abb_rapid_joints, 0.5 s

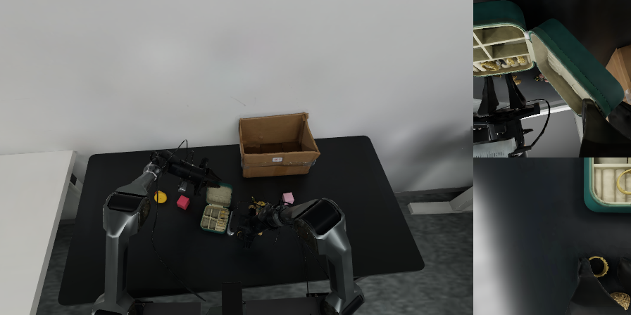R joints 33 118 -49 72 15 -112, 271 -48 16, 12 39 -91, 97 -24 2, 32. L joints -10 137 -98 -60 64 -51, 430 35 110, -6 -78 -62, 96 -21 18, 18. Camera -80 -5 1050, 55 -4 -83, -5 -100 1
T_ROB_R: MoveAbsJ [33.5,118.5,-48.6,72.3,15.3,-112.5], vmax, fine, tool0;
T_ROB_R: g_MoveTo 32.4;
T_ROB_L: MoveAbsJ [-9.6,136.9,-97.5,-59.9,63.8,-51.3], vmax, fine, tool0;
T_ROB_L: g_MoveTo 17.9;

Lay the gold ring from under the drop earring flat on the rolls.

T_ROB_R: MoveAbsJ [33.7,118.8,-48.6,72.9,15.1,-113.1], vmax, fine, tool0;
T_ROB_R: g_MoveTo 33.0;
T_ROB_L: g_MoveTo 16.4;
